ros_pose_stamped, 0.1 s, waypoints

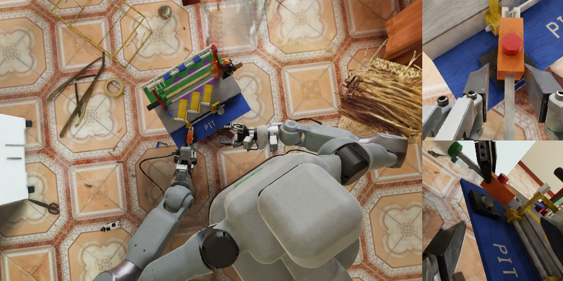R 273 16 350, 54 83 -16, 69 -32 65, 70. L 320 142 343, 56 -43 -71, -62 -78 -1, 30. Camera 223 91 1533, 4 -3 -100, -56 -83 0
right_pose: {position: {x: 0.2734, y: 0.0162, z: 0.3503}, orientation: {x: -0.497, y: -0.576, z: -0.643, w: 0.088}}
right_gripper: {position: 0.0697}
left_pose: {position: {x: 0.3202, y: 0.1416, z: 0.3428}, orientation: {x: 0.872, y: -0.307, z: 0.361, w: 0.121}}
left_gripper: {position: 0.0303}

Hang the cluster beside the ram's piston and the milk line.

right_pose: {position: {x: 0.2734, y: 0.0166, z: 0.3502}, orientation: {x: -0.497, y: -0.576, z: -0.643, w: 0.088}}
right_gripper: {position: 0.0700}
left_pose: {position: {x: 0.3080, y: 0.1507, z: 0.3580}, orientation: {x: 0.872, y: -0.307, z: 0.360, w: 0.126}}
left_gripper: {position: 0.0304}
